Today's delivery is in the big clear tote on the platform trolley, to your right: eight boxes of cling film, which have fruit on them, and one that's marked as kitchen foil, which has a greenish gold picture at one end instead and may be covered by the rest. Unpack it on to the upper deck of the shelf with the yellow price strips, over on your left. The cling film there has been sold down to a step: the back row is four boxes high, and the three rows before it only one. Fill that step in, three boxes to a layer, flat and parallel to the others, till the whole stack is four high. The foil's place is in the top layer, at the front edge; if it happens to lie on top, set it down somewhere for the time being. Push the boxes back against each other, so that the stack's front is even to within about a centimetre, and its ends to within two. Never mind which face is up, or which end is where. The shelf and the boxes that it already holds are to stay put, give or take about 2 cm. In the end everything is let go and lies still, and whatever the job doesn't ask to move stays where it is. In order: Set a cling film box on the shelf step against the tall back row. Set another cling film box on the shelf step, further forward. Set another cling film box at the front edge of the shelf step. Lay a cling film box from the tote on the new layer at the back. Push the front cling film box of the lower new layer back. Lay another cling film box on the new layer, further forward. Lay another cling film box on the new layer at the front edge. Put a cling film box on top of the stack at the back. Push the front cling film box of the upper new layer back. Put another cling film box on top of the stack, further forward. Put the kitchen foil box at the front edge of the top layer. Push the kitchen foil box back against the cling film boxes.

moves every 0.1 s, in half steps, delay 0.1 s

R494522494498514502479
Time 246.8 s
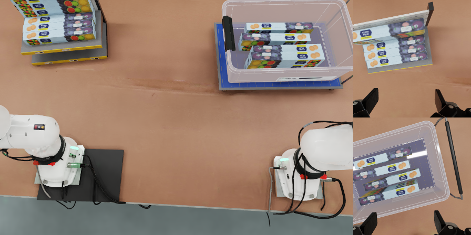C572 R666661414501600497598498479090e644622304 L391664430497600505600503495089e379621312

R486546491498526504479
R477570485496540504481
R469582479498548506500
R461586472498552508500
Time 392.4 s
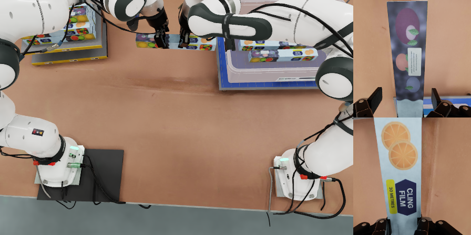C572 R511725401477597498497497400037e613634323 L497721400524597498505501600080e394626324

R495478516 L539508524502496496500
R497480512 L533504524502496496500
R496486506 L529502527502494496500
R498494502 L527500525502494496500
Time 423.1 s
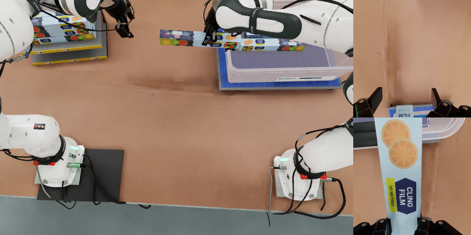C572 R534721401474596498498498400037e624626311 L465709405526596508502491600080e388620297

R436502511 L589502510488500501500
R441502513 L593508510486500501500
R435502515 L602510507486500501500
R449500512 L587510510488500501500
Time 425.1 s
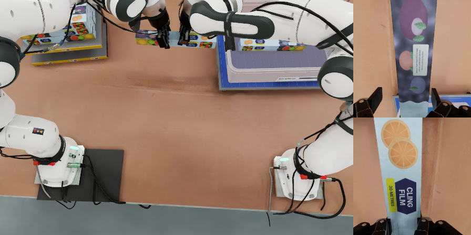C572 R510723403474597500497499400037e614634323 L499722400525597498505501600080e394626326

L525506525
L523504525
L521504525
L521504523
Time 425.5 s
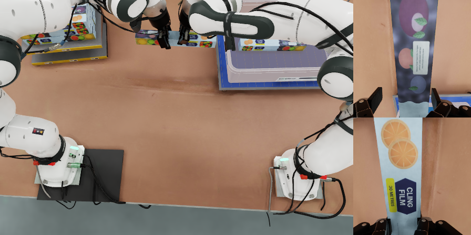C572 R510723403475597500497499400037e614634323 L500722401525597498505501600080e394627327

L521506519
L517506513
L510504508
L504500502
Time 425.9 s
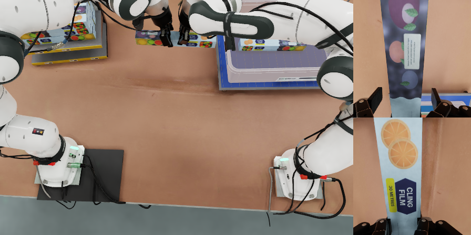C572 R510723403475597500497499400037e614634323 L502723403526597499503501600080e395628330

L500496498
L496494494
L496494494
L492496496
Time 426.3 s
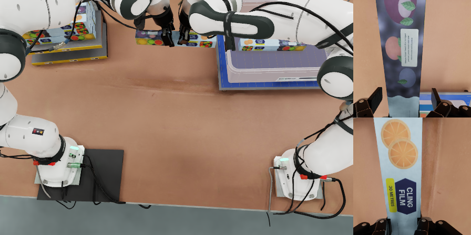C572 R510723403475597500497499400037e614634323 L503723404527596498503501600080e395629331

L490496498
L490498498
L490498498
L490498498
L490498498
L490500498
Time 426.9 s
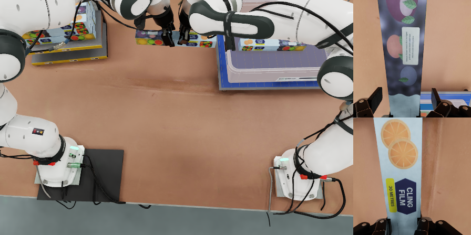C572 R510723403475597500497499400037e614634323 L503722404527596498503501600080e395629331

L492502496
L494504496
L498502498
hold
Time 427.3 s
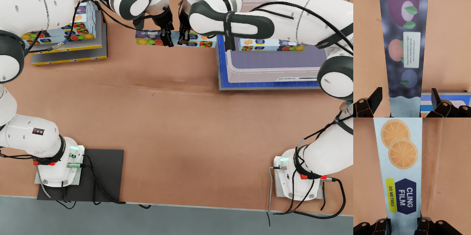C572 R510723403475597500497499400037e614634323 L502723403526597499503500600080e395628330

hold
hold
L502500500500502500460
L502500500500502500460
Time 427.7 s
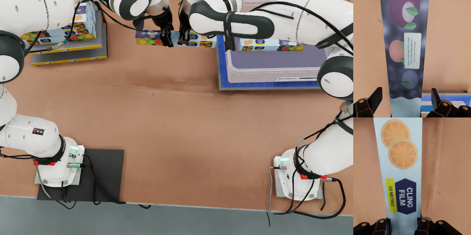C572 R510723403475597500497499400037e614634323 L502723403526597499503500600080e394628330

L502500500500500500460
L502500500500500500460
L502500500500500500460
L502500500500502500460
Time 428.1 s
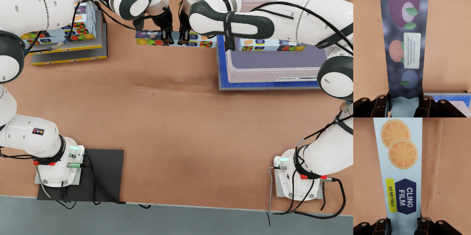C572 R510723403475597500497499400037e614634323 L502723403526597499503500600040e394628330

L502500500500502500463
L502500500500502500463
L502500500500502500463
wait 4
R500500500500500500540
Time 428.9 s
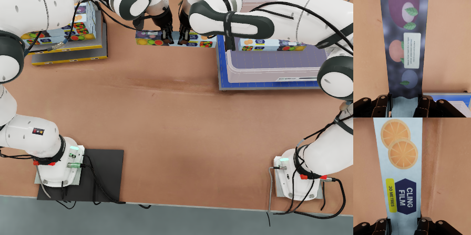C572 R510723403475597500497499400037e614634323 L502723403526597499503500600037e394628330

R500500500500500500540
R500500500500500500540
R500500500500500500532
R500500500500500500519 L502498504
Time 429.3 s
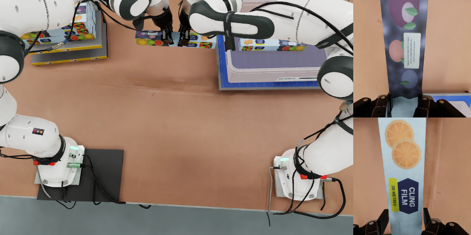C572 R510723403475597500497499400065e614634323 L502723403525597499504500600037e395628330

R500500500500500500507 L502498504
L502498504
L502498504
L502498504
L502500504
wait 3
R520482499 L478500509502498500490
R540464498 L457496514504496500490
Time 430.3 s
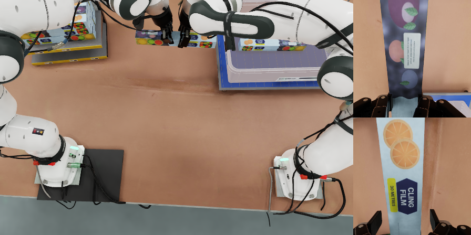C572 R510723403475597500497499400078e614634323 L502722403526597499504500600037e395628330

R568454499500500500487 L431494521506496500490
R588450496498500498487 L409490522508496500490
R600454489496500498488 L395486517508494500490
R604474491 L390482509508494500490
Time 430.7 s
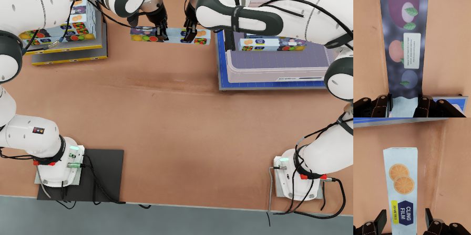C572 R516717406475597502498501400065e617632320 L496723408525597501503499600037e393628329

R604492495 L390482505508492500490
R602508501494500500500 L392482505508492500490
R576514496494502500500 L418488498506494498490
R574514500494502500500 L418490498506494498490
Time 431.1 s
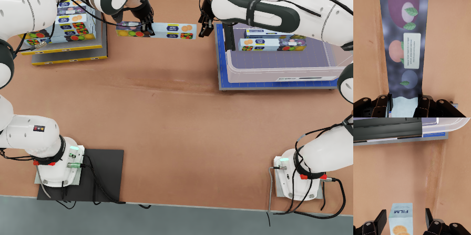C572 R531713408476597502498502400065e623627315 L482721413524597504501495600037e390624322

R574514500 L416490500508494498490
R584512506 L408490504508492498490
R568508501 L424490502506494498490
R570506503 L420490502506494498490
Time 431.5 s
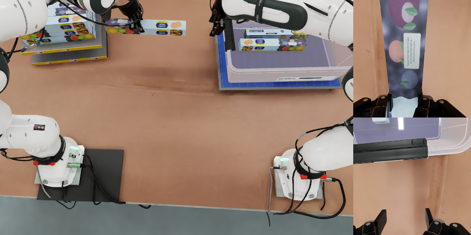C572 R544716411478597501498501400065e626626313 L470719416523597508499492600037e388622315

R572506503496500502500 L418488502508494498490
R582508506 L408488504508492498490
R566506501 L424492500506494496490
R568508503 L422490500506494496490
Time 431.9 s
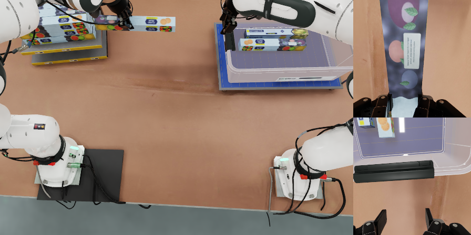C572 R555717415478598501498501400065e628625311 L459718419523597511498489599037e387621311

R572508503 L418490502508494496490
R582510504 L410490506508492498490
R564506501 L428492499506494498490
R566506501 L424490500506494498490
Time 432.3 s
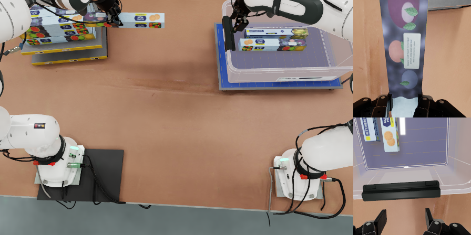C572 R567719418479598501498501400065e630624310 L447717423522597514496487599037e386621307

R568506501496500502500 L422490500508494496490
R578506504 L412488504508494496490
R562504499 L428492499508494496490
R566504501494500504500 L426490500508494496490
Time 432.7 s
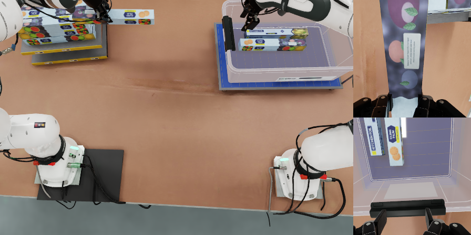C572 R578720421480598501499501400065e632624310 L436716426521596517495484599037e385620305

R568506503494500504500 L424490502508492496490
R578508506494500504500 L416490504508492496490
R560506501 L432492499506494496490
R560508503496500504500 L430494501508494496490
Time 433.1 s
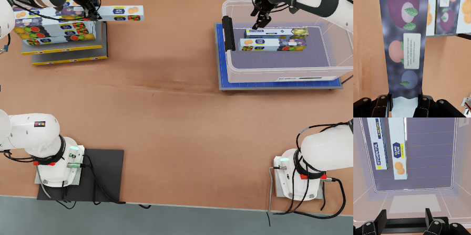C572 R590721424480598501499501400065e634624310 L425715429521596520493481598037e384620303

R562508505 L426494504508494496490
R572512509 L418494506510494496490
R556510505496500504500 L434494501508494496490
R560516507494500504500 L432494503506494496490
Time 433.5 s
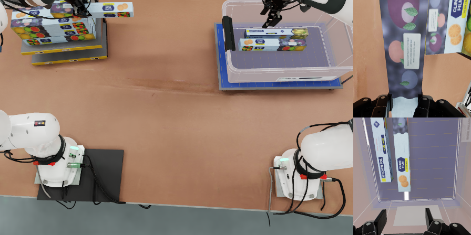C572 R601722426481598501500501400065e636624311 L414714432520595523492479597037e383620303

R561524509494500504500 L428496503506496496490
R569532515494500504500 L418496510506496496490
R551532514494500504500 L436496505506496494490
R549546516494500504500 L436500509504496494490
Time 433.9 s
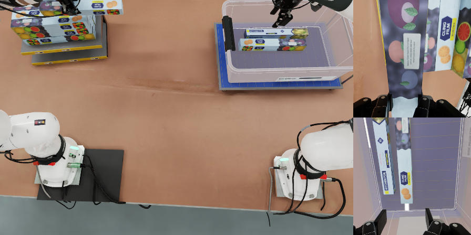C572 R610723428482598501500501400065e637624311 L405714435519595524491477597037e382620303

R547558516496500504500 L435502515504498494490
R553568519496500504500 L427504522502498494490
R541558520 L445504519502498494490
R535568518498502506500 L443508525500498492490
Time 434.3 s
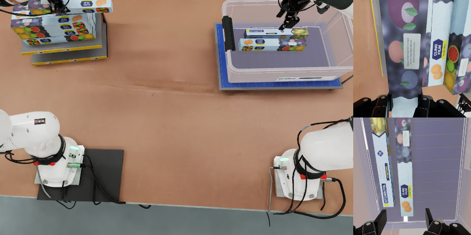C572 R621730429482598499500499400065e639625315 L392714437518595526490475596037e380620304

R527578517500502506500 L439510529500498492490
R527592515500502506500 L430512533500500492490
R517576511 L445510527500500492490
R514582509498502506500 L443510529500500492490
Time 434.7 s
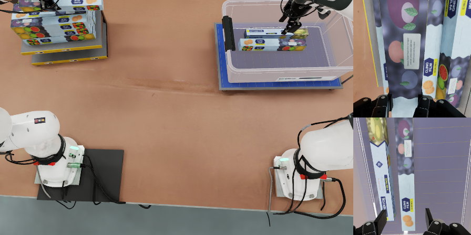C572 R627740430482598499501499400065e640627319 L381715441518595527490474596037e378620307

R512582509500502506500 L443510529498500492490
R512584509 L441508529498500492490
R508570508 L455506522500500492490
R506564506 L461508520500500492490
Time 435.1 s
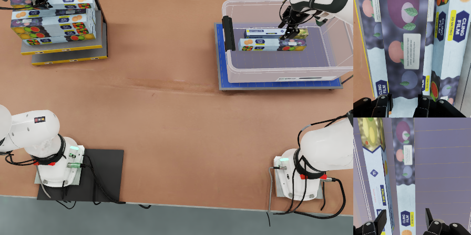C572 R629750431482598499501499400065e641630324 L371716445518595527490475596037e376621312

R504554506 L469510516500500492490
R504550506 L473510511500500492490
R504546506 L474508509500500492490
R502542506 L480506509500498492490
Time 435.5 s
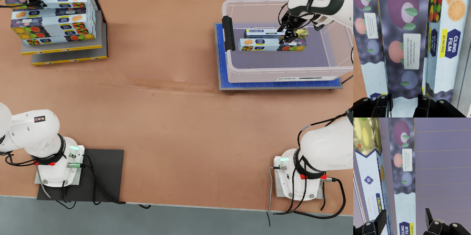C572 R631757431481598499501499400065e642631327 L365718447518595527490475596037e374622316

R502538506 L486506507500498492490
R500534506 L490508504500500492490
R500532506 L490510502500500492490
R502532504 L488510501500500492490
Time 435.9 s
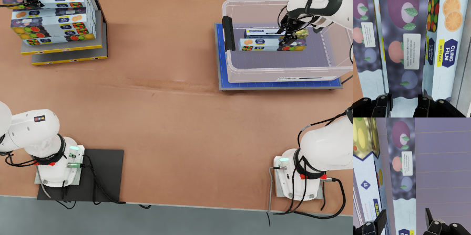C572 R632760431481598499501499400065e642633329 L362719448518595527490475596037e373622318

R502532504 L490508500500500492490
R500528504 L496506500500500492490
R498522504 L500502500502500492490
R496518504 L504500500502498492490
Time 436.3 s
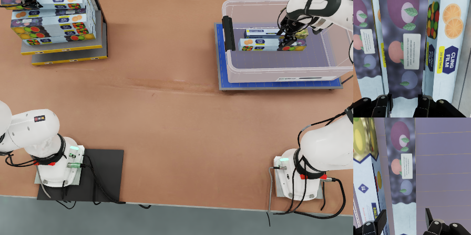C572 R632763431481598499501499400065e642633330 L359720448518595526490475596037e372623319

R496514504 L506498500502498490490
R496514504 L506498500502498490490
R496514504 L506498500502498492490
R498514504 L504500498500500494490
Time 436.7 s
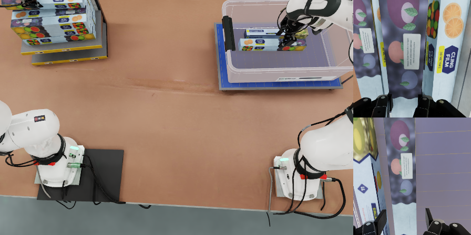C572 R632763431480598499501499400065e643634330 L360720448519594527489475596037e372623319

R498512504 L504502498
R498508502 L504502498
hold
R498496502
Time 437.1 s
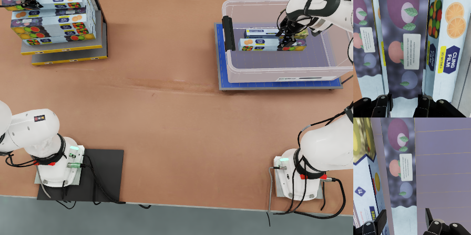C572 R632765431479598499500499400065e643634331 L360720448521594527489475596037e372623319

R498494502
R498494502
R498494502
R498496502
R498496500
hold
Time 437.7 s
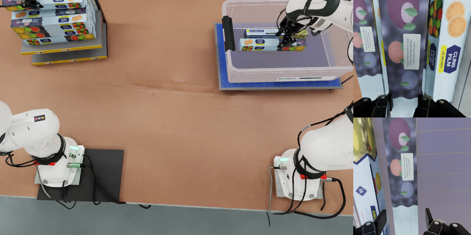C572 R632765432479598500500500400065e643634332 L360720448521594526489476596037e372623319

hold
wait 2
R500504500 L498506504
R500510504498502500500 L498512506
R498518504 L498518508
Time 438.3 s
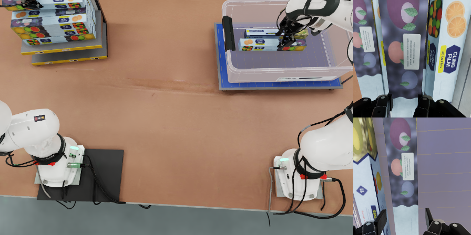C572 R632765432479598500500500400065e642634332 L360720448521594526489476596037e372623319

R498526504 L498520510502500498490
R498534504 L499520512
R500540504 L497518512
R500538508 L497514512
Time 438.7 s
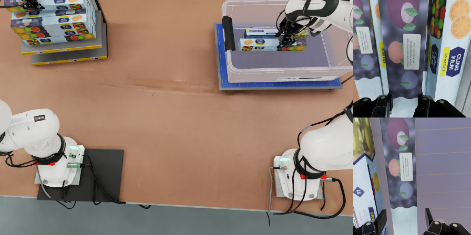C572 R632766431479598499500499400065e642635332 L360723448523594526489476597037e371623321

R500532508 L496510510
R500528510 L496508510
R500528510 L498510510
R500528510 L498512510
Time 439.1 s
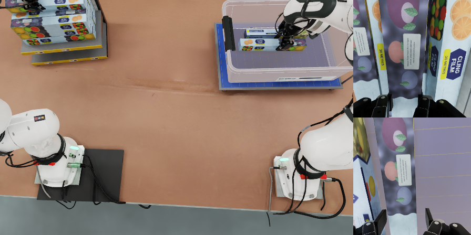C572 R632770431479598498499498400065e643636334 L360724449523594526489477597037e371624322

R498528510 L498514510
R498524510 L498512510
R498518510 L498510508
R498514510 L498508508
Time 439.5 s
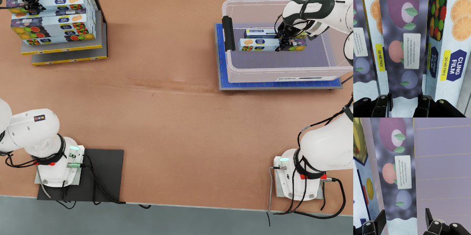C572 R632772431479598498499498400065e643637335 L360725450523594526489476596037e371624322

R498512510 L498506506
R500510508 L498506506
R500508506 L498506506
R500506502500500500460 L498506504502500500518
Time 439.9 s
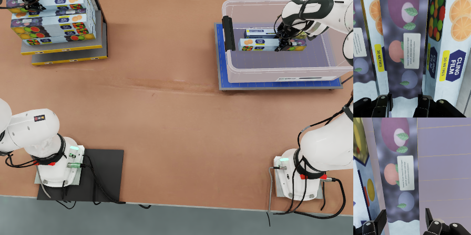C572 R632773432480598499499499400065e643638336 L360725450523594526489476596037e371624323

R498502500500500500460 L498506502500500500518
R498498500500500500460 L500506500500500500518
R498496498500500500460 L500504498500500500513
R498498496500500500463
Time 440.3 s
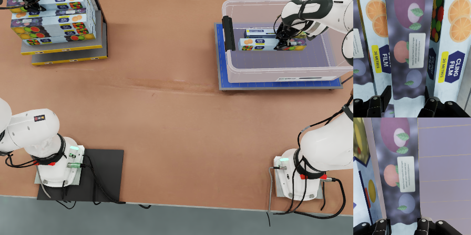C572 R632774433480598499499499400037e643638337 L360726451523594527488475596055e371624323

R500498496500500500463
R500498496500500500463
hold
hold
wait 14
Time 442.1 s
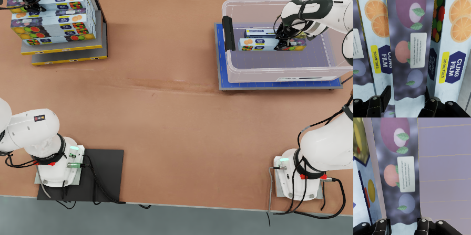C572 R632774433480598499499499400037e643638337 L360726451523594527489475596055e370624323

hold
hold
hold
hold
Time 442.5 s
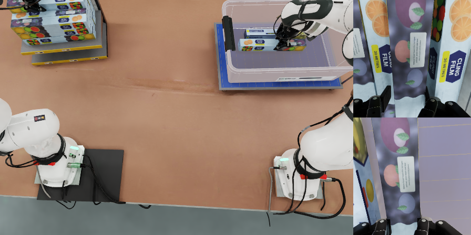C572 R632774432480598499499499400037e643638336 L360726451523594527489475596055e371624323

hold
R500476502 L500494500
R500454502 L500486496
R500426502 L500476494
R500402498 L502468490
R502412496 L502472490
R506408496 L501472488
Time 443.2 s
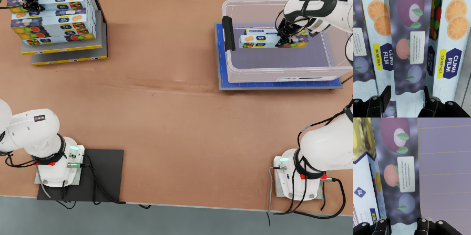C572 R631766433479598500500500400037e642635333 L360723450523593528489474596055e371623321

R508408496 L501472488
R510406498 L501472486
R512426499496502496490 L499478488
R514404501496502496490 L501458482
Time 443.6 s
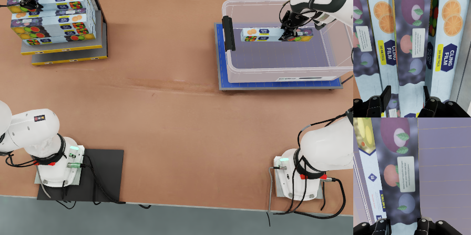C572 R630754432478598501500501400037e642631326 L360719449523593528489474596055e372623319

R514382503496502496490 L503440476
R514374505496504494490 L527438469494498500525
R514372505496504494490 L548444466494498500525
R512382503496504492490 L566456465492498500524
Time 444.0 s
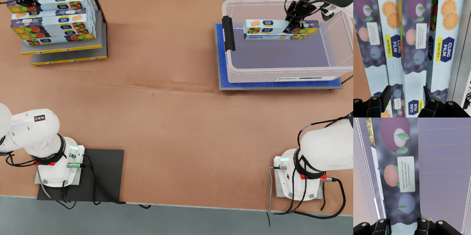C572 R630740432477597500500501400037e641628320 L361713446524593527490474596055e373622315

R514418503496502492490 L555476471492498502512
R496436500496502492490 L561492471492498502500
R478448495496502494490 L565502471492498504500
R459446490496504494490 L577506468490498504500
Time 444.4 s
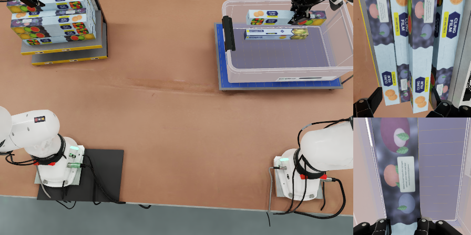C572 R628724431476597501500501400037e641625314 L372707441526593526491476597080e376620308

R462454492496504494490 L563506473492498504500
R449464488496504494490 L565504473492498504500
R441478483496502494490 L565502471492498506500
R431490479496502494490 L575500468490498506500
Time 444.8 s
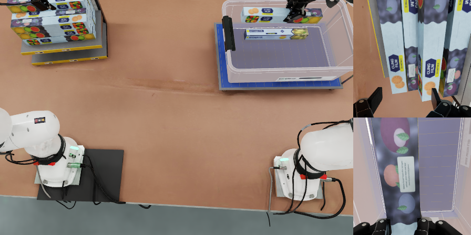C572 R620718429476597501500501400037e639624311 L384707438527594523493478597080e378620305

R445496481496504494490 L561500473492498506500
R441498479498504494490 L563500473492498506500
R439498479500504494490 L563502471492498506500
R431498479500504494490 L573502469492498506500
